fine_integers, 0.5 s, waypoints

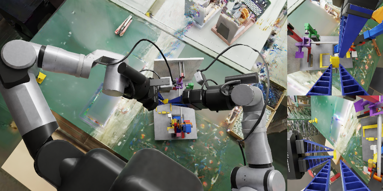R 368 51 258, -28 73 -63, 25 -57 -78, 23. L 356 86 244, 25 -57 -78, -82 -55 14, 17. Camera 118 25 1130, 24 15 -96, 53 -85 0
36787,5138,25782,-22107,-4441,1777,2333,35621,8596,24447,23494,-11776,7034,1731

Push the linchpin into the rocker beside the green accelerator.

36512,5887,25186,-22026,-4498,1820,0,35632,8601,24443,23493,-11788,7025,0
